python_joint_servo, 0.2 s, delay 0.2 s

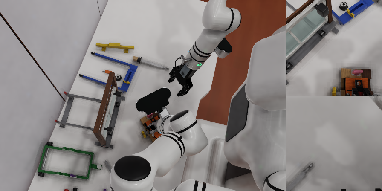R joints 53 73 5 122 -152 49 -112, 229 -146 63, 21 22 -95, -71 70 0, 53. L joints -82 -94 -3 -106 -41 50 94, 259 3 56, 24 -25 -94, -70 -71 1, 13. Camera 227 260 949, 11 -36 -93, -96 -29 0
right.servo_j([0.930, 1.266, 0.079, 2.133, -2.658, 0.847, -1.954])
right.gripper.move(0.053)
left.servo_j([-1.428, -1.649, -0.051, -1.844, -0.718, 0.870, 1.634])
left.gripper.move(0.013)

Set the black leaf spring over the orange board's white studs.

left.servo_j([-1.415, -1.681, -0.034, -1.800, -0.711, 0.856, 1.643])
left.gripper.move(0.000)
